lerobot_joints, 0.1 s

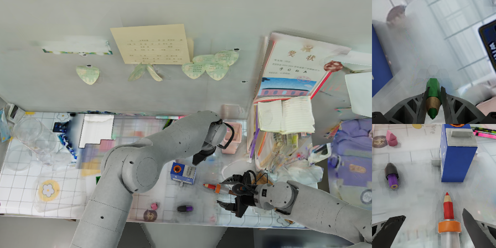R joints 13 -26 -64 -110 52 -10 15, 318 -133 82, 19 70 -68, 97 -22 4, 66. L joints -3 -105 54 -50 123 -15 52, 457 -71 63, -1 0 -100, 88 -48 0, 16. Camera 66 -32 1227, 41 2 -91, 4 -100 -1
{"right_j1.pos": 12.7, "right_j2.pos": -25.7, "right_j3.pos": -63.6, "right_j4.pos": -109.7, "right_j5.pos": 51.7, "right_j6.pos": -10.5, "right_j7.pos": 15.0, "right_grip.pos": 80, "left_j1.pos": -3.2, "left_j2.pos": -105.2, "left_j3.pos": 54.0, "left_j4.pos": -49.6, "left_j5.pos": 122.9, "left_j6.pos": -15.4, "left_j7.pos": 52.2, "left_grip.pos": 19}

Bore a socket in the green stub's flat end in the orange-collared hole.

{"right_j1.pos": 15.9, "right_j2.pos": -23.6, "right_j3.pos": -65.5, "right_j4.pos": -112.1, "right_j5.pos": 50.1, "right_j6.pos": -5.8, "right_j7.pos": 15.0, "right_grip.pos": 81, "left_j1.pos": -1.9, "left_j2.pos": -105.6, "left_j3.pos": 54.2, "left_j4.pos": -48.3, "left_j5.pos": 122.9, "left_j6.pos": -15.8, "left_j7.pos": 52.0, "left_grip.pos": 0}
